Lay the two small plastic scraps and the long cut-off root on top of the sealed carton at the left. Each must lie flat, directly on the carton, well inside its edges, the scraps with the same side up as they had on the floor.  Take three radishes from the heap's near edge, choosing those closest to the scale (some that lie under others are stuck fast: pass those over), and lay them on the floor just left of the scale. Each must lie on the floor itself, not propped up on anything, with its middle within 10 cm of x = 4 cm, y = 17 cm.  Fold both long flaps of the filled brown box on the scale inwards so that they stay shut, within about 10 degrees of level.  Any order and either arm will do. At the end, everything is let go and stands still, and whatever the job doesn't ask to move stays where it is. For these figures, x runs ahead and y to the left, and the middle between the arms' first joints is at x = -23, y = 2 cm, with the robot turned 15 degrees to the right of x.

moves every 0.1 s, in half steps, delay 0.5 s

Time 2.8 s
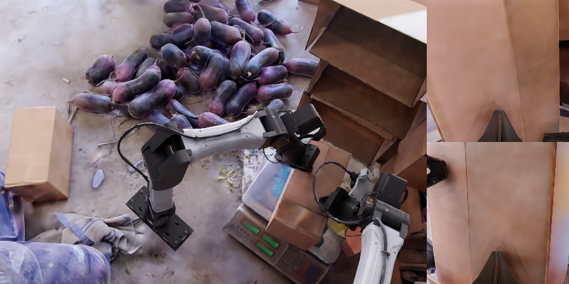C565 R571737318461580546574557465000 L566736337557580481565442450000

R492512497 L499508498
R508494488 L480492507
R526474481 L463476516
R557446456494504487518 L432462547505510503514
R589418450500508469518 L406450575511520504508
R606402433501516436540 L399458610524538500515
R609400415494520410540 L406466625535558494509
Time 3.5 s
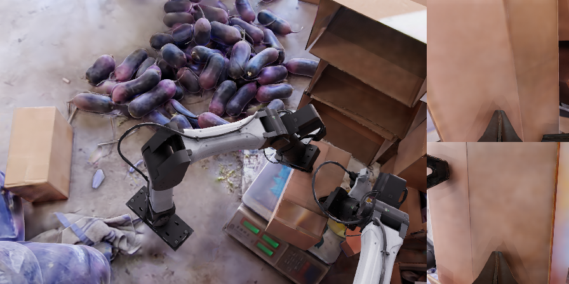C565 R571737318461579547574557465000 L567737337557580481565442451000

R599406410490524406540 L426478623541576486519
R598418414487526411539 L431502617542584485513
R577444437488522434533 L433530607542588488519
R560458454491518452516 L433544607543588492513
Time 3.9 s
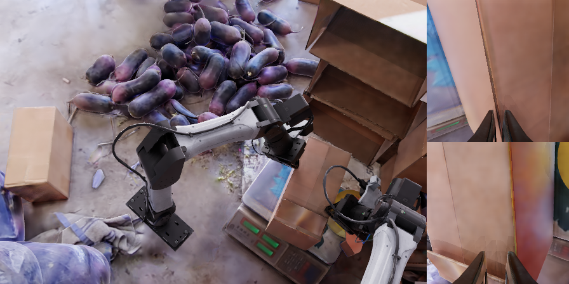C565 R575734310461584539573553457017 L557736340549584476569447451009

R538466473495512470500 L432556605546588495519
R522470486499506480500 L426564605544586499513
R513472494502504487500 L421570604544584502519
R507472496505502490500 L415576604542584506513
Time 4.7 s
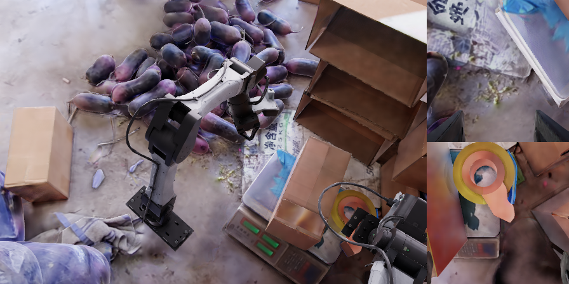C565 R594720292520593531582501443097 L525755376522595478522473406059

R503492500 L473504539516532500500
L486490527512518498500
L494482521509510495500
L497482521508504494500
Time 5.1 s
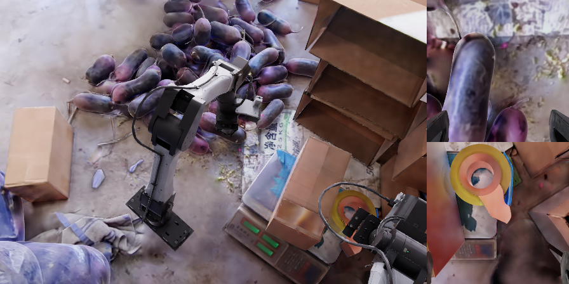C565 R595718291522592531582500442097 L513771390510599488488489401080

L500480521508502494500
L500480521508500494500
L500480518506500495500
L503480516506500495500
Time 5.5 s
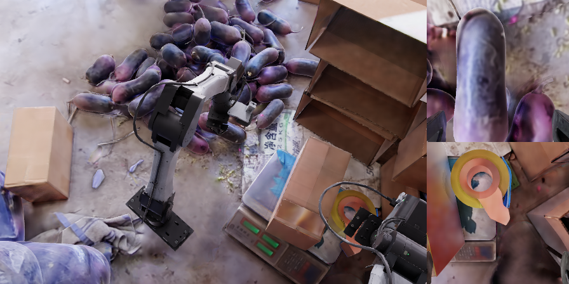C565 R595716291524592532581500442097 L509775393506599491472493404083

L506480513506500495500
L508480512506500495500
L509482511505500496500
L508484509
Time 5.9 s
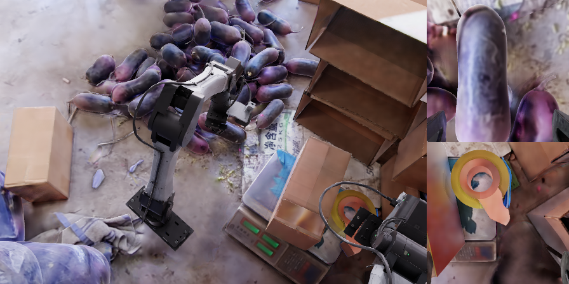C565 R595716291524592532581500441097 L508775394506600492471494405083

L505488503
L502492499
L500498497
hold
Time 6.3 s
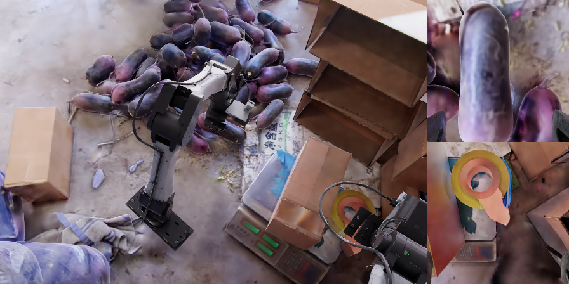C565 R595716291524592532581500441097 L508775395506600493470495405083

hold
hold
L500524497
L500546500
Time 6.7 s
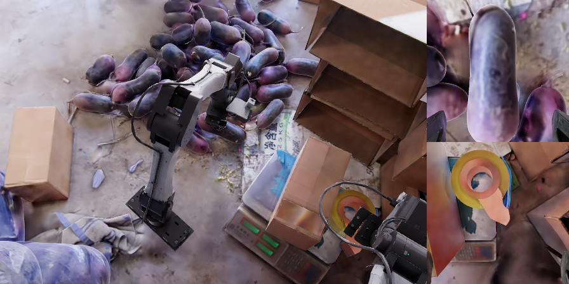C565 R595716291524592532581500441097 L508773397507600495470497405083

L498570494
L492592481491500505500
L491606474487500506500
L490612469485500507500
L494600471485500507500
L495588473485500507500
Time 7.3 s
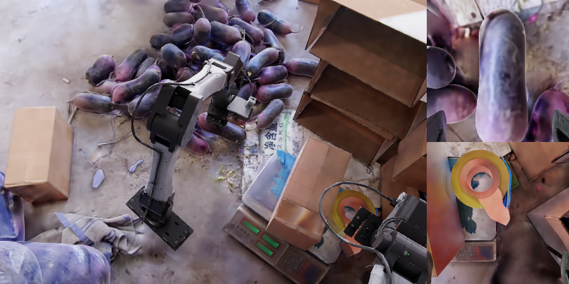C565 R595716291524592532581500441097 L510773399510599499470502405083

L496570477487502506500
L497558479490500506500
L497546479490500506500
L495540478491500505500
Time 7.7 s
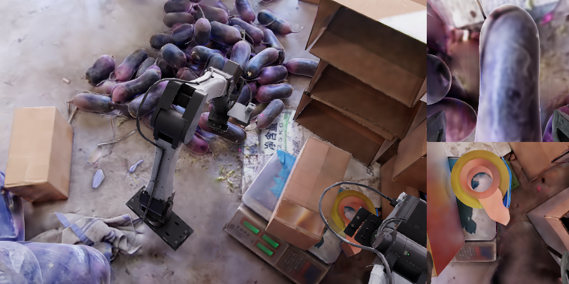C565 R595716291524592532581500441097 L510784400511599500470503405083

L495538478491500505500
L495536478491500505500
L493536477490500506500
L493536477490500506500
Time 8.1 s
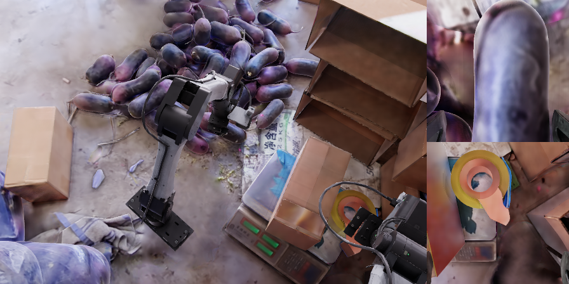C565 R595716291524592532581500441097 L511790400510599499470502405083

L493532480491500505500
L495520485494500502500
L499508493
L502502496
L502502496
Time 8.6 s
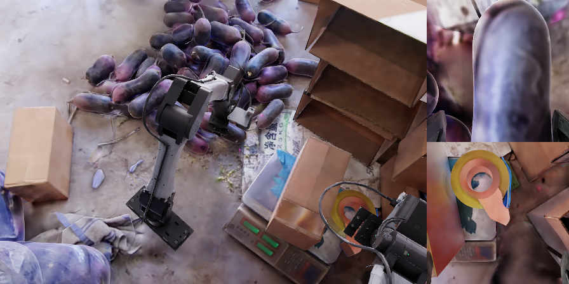C565 R595716291524592532581500441097 L510792399510600497470500405083

L502502496
hold
hold
hold
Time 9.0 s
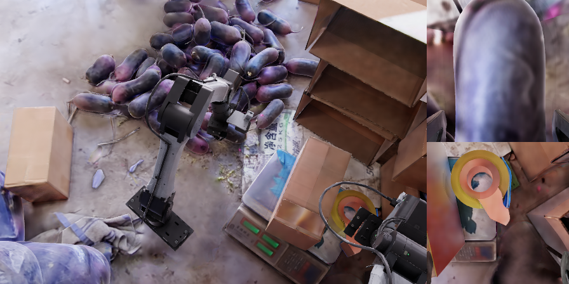C565 R595716291524592532581500441097 L510795398508600495470497405083

L500500500500500500460
L500500500500500500460
L500500500501500502460
L499500498498500501460
L499500498498500501460
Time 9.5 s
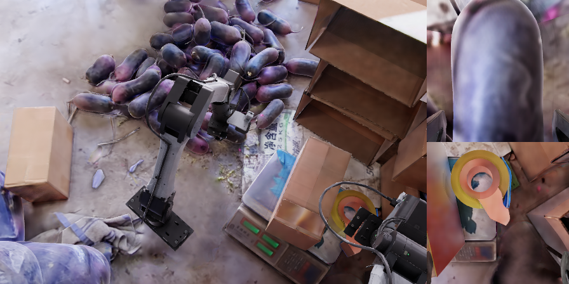C565 R595716291524592532581500441097 L510795397508599494470497405083

hold
hold
L501478502
L501458502
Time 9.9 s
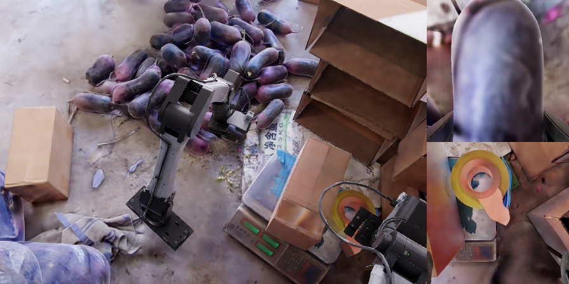C565 R595716291524592532581500441097 L510795398508600495470497405064

L502428493502494496490
L505400493507488489490
L505368469509476479490
L511344451514468470490
L511370412513464466490
L511410383511460464490
L507448360504460465490
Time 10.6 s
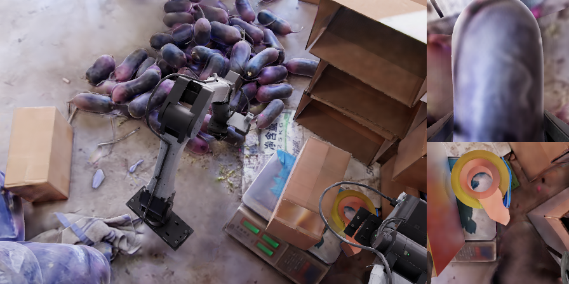C565 R595716291524592532581500441097 L509794395506599490470492405064

L506462356500458466490
L507468363501456465490
L511472367503454463490
L511518396501462470490
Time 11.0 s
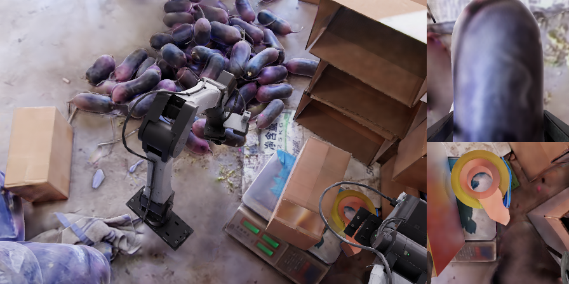C565 R595716291524592532581500441097 L507778384514599493483495402064

L510560426497470479490
L504582465497476490490
L498580488497482497490
L501560507502488499490
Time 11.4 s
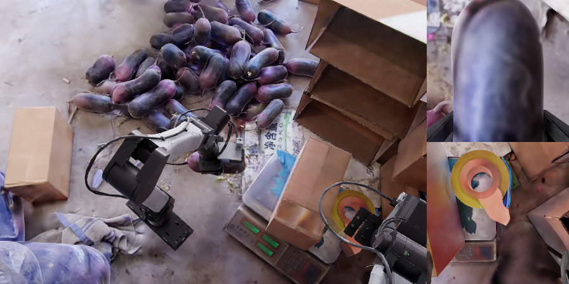C565 R595716291524592532581500441097 L505775354530596499501498400064

L503542513503492497490
L505526512505496496490
L506516513506498498490
L509508513506498498490
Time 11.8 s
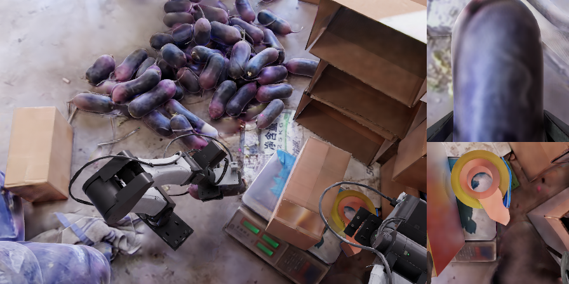C565 R595716291524592532581500441097 L506787340539592502512497401064

L511502517507498496490
L511496517508498494490
L509492516508498494490
L510490515506498495490
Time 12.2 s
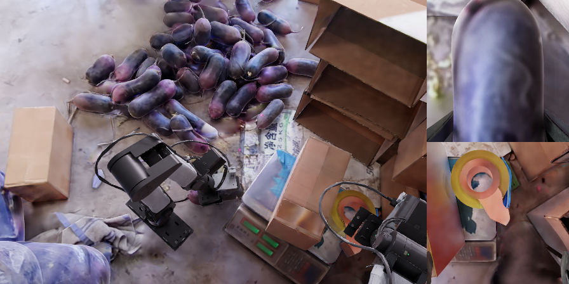C565 R595716291524592532581500441097 L505796339538592502515495401064

L511490517506498495490
L511488517506498495490
L511488517506498495490
L511488517506498495490
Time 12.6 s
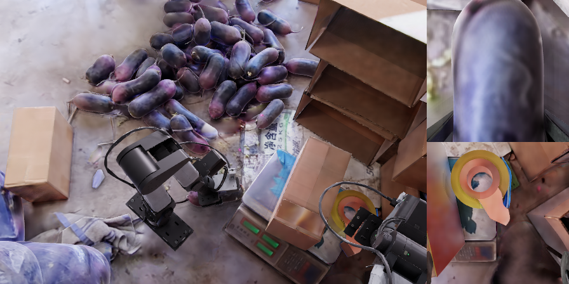C565 R595716291524592532581500441097 L505798339538593501516495401064

L510490515506500495490
L512490514506500495490
L510490512506500498490
L508494509
L506496508
L504498505
L503498503
hold
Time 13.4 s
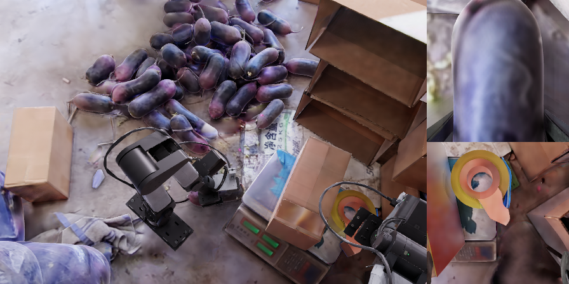C565 R595716291524592532581500441097 L506798339539592503516496401064

hold
hold
L500500500500500500514
L500500500500500500514
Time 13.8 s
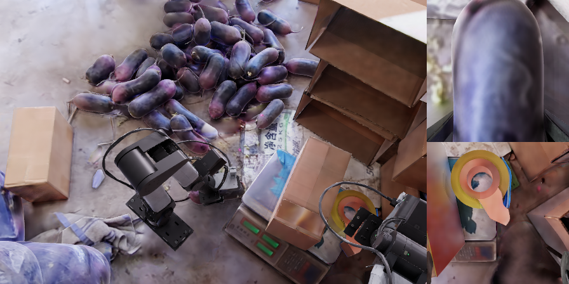C565 R595716291524592532581500441097 L506797341539592504516498401064

L500500500500500500512
L495504494
L491506492
L491506492
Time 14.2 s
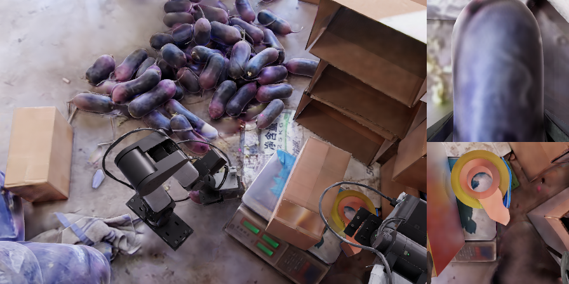C565 R595716291524592532581500441097 L506797341539592504516498401064

L486488493
L482468491
L490444498
L497430508505500493500
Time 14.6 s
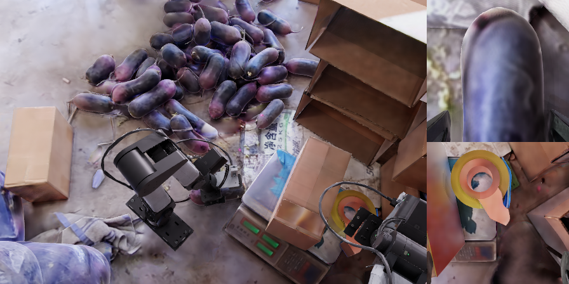C565 R595716291524592532581500441097 L508796342541591506516499401077

L496402520506502492500
L491378529506502492500
L499398582505490490500
L507432631502478490500
L499472650493468498500
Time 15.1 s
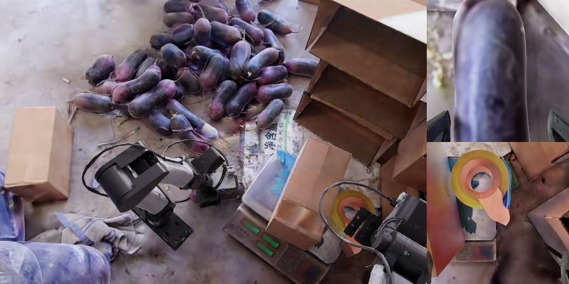C565 R595716291524592532581500441097 L503791339537593503517496402077

L495492649490466501500
L500492657492462499500
L501492662493458498500
L497504663490452498500
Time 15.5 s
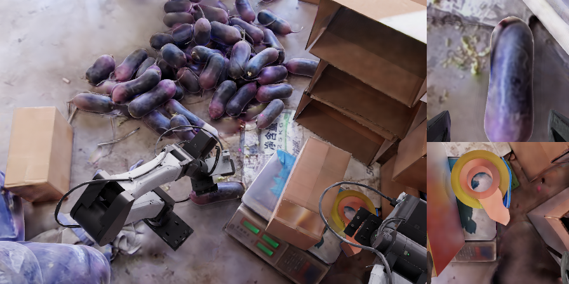C565 R595716291524592532581500441097 L501774348538592508525498403077

L491514662490448501500
L485528649488448502500
L481538637487450503500
L480538596488460505500
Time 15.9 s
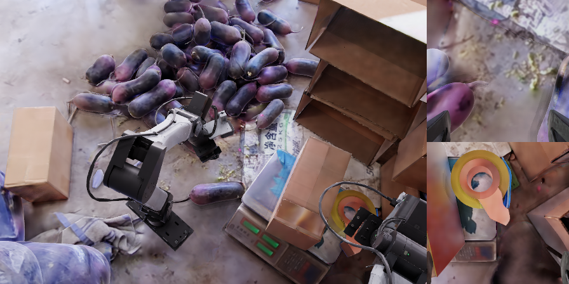C565 R595716291524592532581500441097 L499772370534594510543494410077

L482534565491470505500
L486522530493480504500
L490514516495488504500
L488512508497492503500
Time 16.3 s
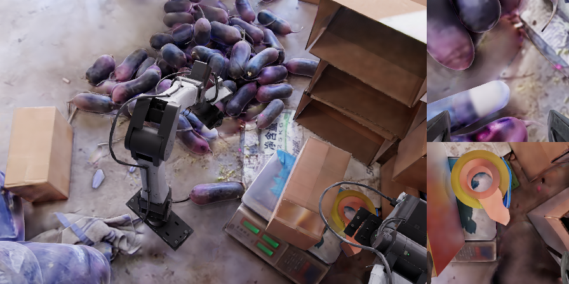C565 R595716291524592532581500441097 L500773398532594515563490423077

L490512506497494503500
L491514505497494503500
L491512505497496503500
L493512504
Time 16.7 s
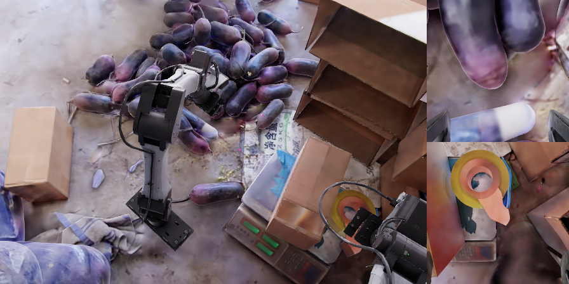C565 R595716291524592532581500441097 L498777410529594516575488435077

L495506504
L497502503
hold
hold
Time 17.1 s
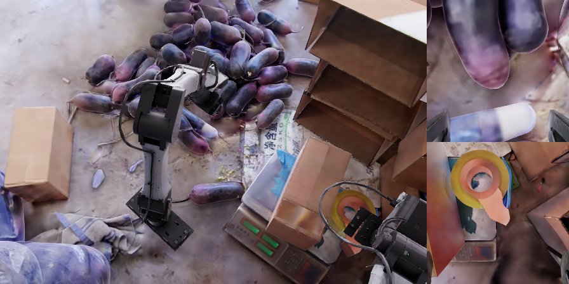C565 R595716291524592532581500441097 L498778411528595516576488436077

hold
hold
L505524503500494500500
L509546508500488500500
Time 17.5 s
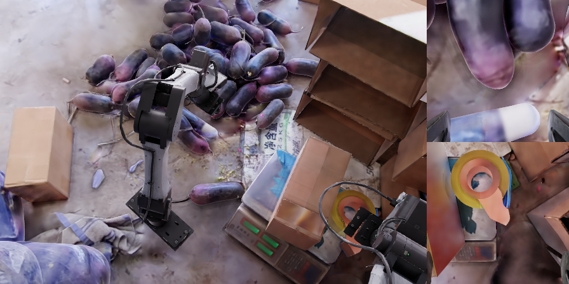C565 R595716291524592532581500441097 L497778411527595516577488437077

L515568508498486501500
L516580497494486502500
L518584493493492501500
L521582487493496501500
L521570490493500501500
L523556496
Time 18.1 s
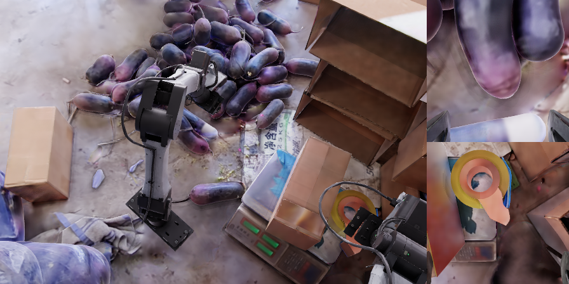C565 R595716291524592532581500441097 L498782415527594519579489440077

L522534505
L524514513
L520500512
L516498507
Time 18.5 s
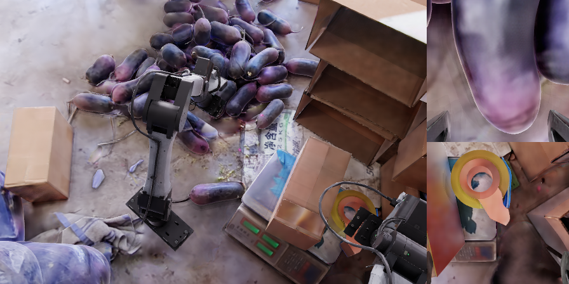C565 R595716291524592532581500441097 L499794417526595519583489445077

L514500501
L513502500
L513502497
L513502497
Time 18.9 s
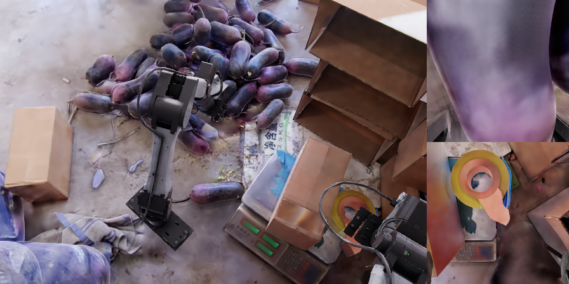C565 R595716291524592532581500441097 L501800417525595516583488445077

L512500498
L506502498
hold
hold
hold
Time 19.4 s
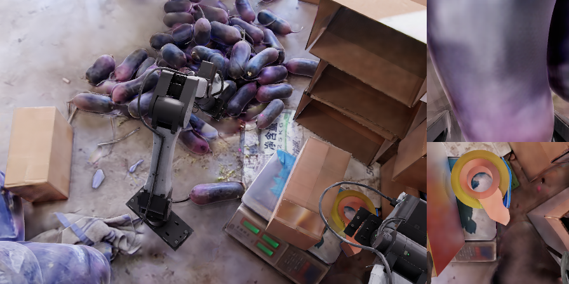C565 R595716291524592532581500441097 L502800418525595517583488445077

hold
L499500498500500500460
L499500498500500500460
L499500498500500500460
L499500498500500500460
L499500498500500500460
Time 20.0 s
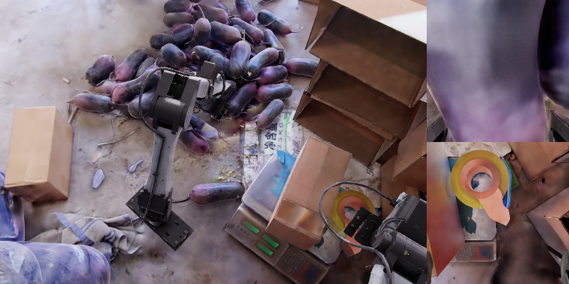C565 R595716291524592532581500441097 L503800418526595517582488444077

hold
hold
L499478498
L499456498
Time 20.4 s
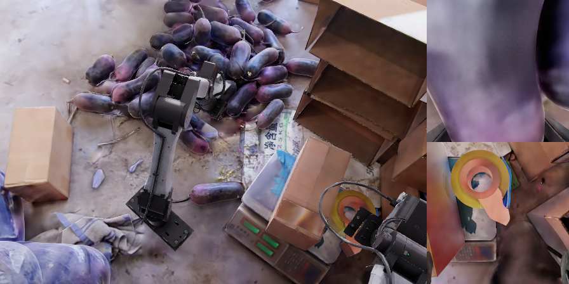C565 R595716291524592532581500441097 L503800418526595517582488444058

L495426491500510503490
L494394487501520504490
L493350482506540500490
L494316484512556498490
L486320468519566494490
L476344447521572490490
L458400407513572494490
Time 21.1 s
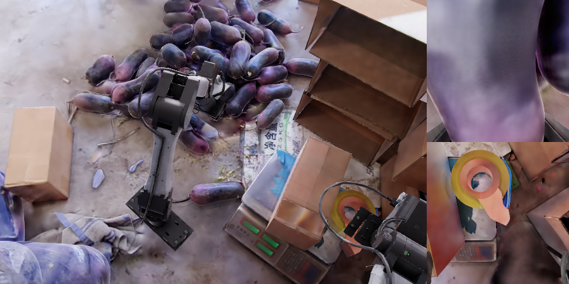C565 R595716291524592532581500441097 L501799414522597511583487445058

L443450372503572497490
L439480358497574500490
L437482359500574500490
L437482364503574500490
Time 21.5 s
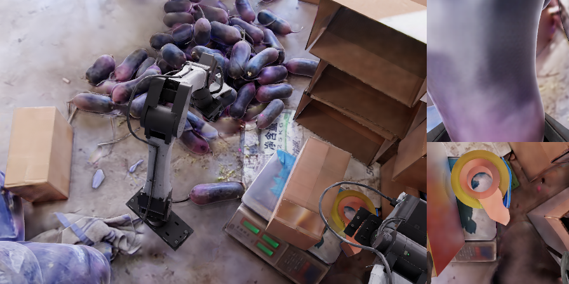C565 R595716291524592532581500441097 L497780404518598500568487427058

L438484369503574500490
L448528389502560499490
L457570410503544497490
L475592445502526496490
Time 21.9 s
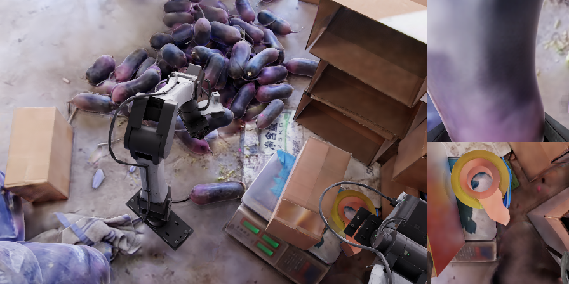C565 R595716291524592532581500441097 L487774382514598490540485410058

L488588468499516496490
L498568486498508494490
L501554483495504494490
L503536485495502494490
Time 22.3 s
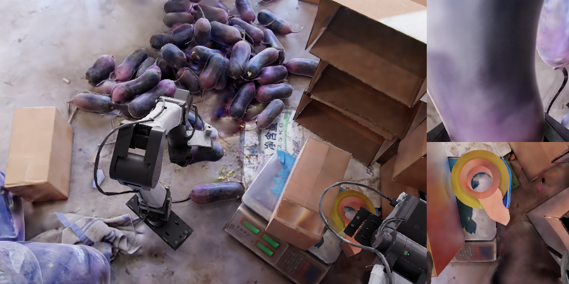C565 R595716291524592532581500441097 L477775362508598485513484402058

L504526489495502494490
L504516489496502493490
L505510490496502493490
L504504489496502493490
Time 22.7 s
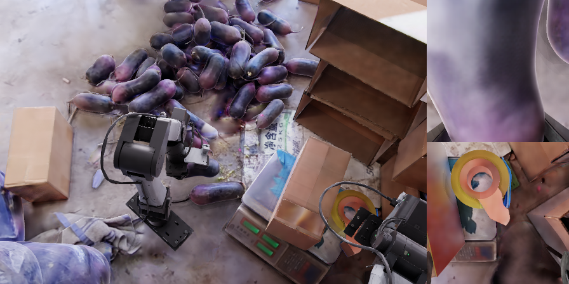C565 R595716291524592532581500441097 L474792357506599487502487401058

L503500492498500494490
L505498493498500494490
L505498493498500494490
L505498493498500494490
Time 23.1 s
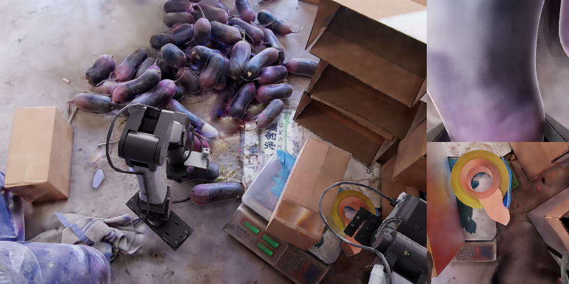C565 R595716291524592532581500441097 L474797356506599486502486401058

L505498493498500494490
L505498493498500494490
L505498493498500494490
L506498495498502494490
L506496498
L506498500
L504498502
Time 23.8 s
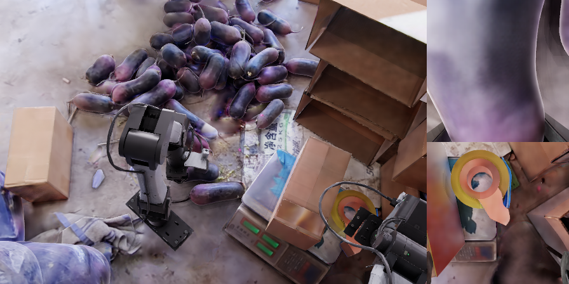C565 R595716291524592532581500441097 L474798356506599485502485401058

hold
hold
hold
hold
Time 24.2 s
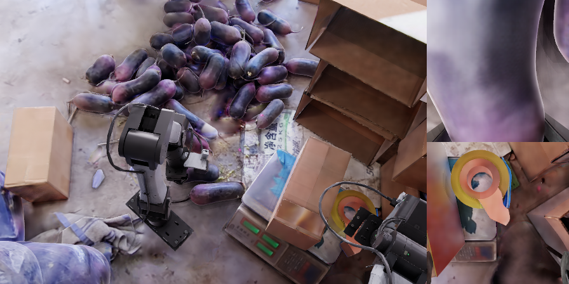C565 R595716291524592532581500441097 L474798355508599485501484401058

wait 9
L500498503503500500514
L500498503503500500514
L498500501500498500512
L496504495
L495504497
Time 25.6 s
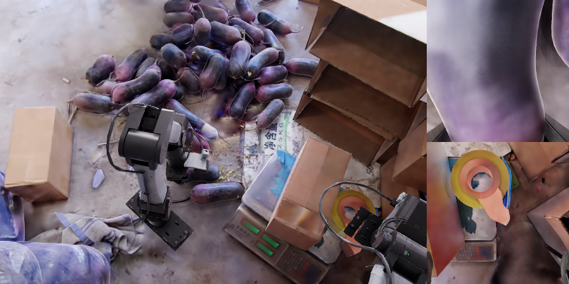C565 R595716291524592532581500441097 L474798355509598484501484401058

L495504497
L493484498
L493464498
L495442512
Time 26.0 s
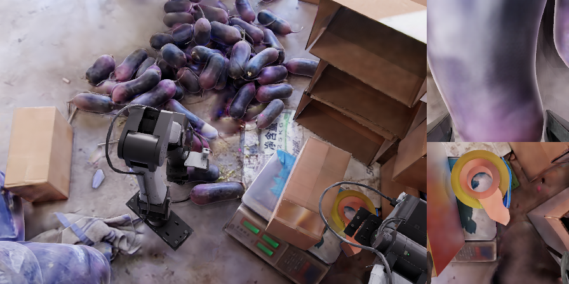C565 R595716291524592532581500441097 L475797356510599486500486401070

L498428525511502501500
L507402536511502501500
L514378544511502501500
L561404577517486499500
L604442600520470499500
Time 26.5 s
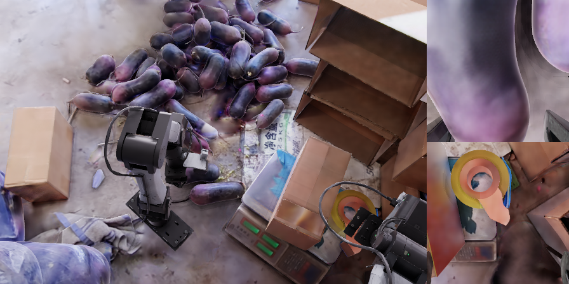C565 R595716291524592532581500441097 L474794353509598481502480402070

L631478598513454497500
L639494592507440496500
L642496592506434495500
L643496594508432494500
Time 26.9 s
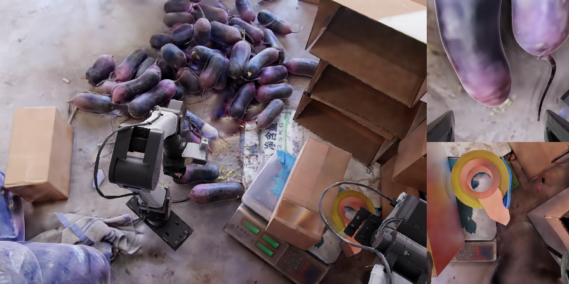C565 R595716291524592532581500441097 L475778357509598482502482402070

L644496595508430494500
L644498595509432495500
L641504598510432497500
L637508602512432498500
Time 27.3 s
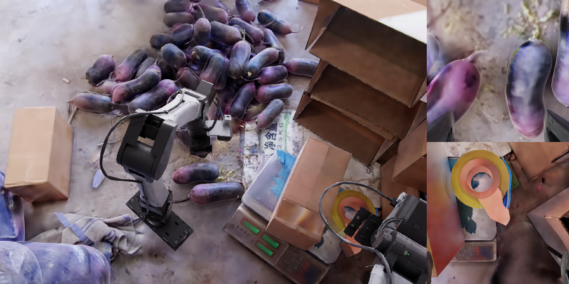C565 R595716291524592532581500441097 L495773373512599493517491402070

L626516598512434498500
L615522591511438501500
L580522566508450503500
L556520547508462503500
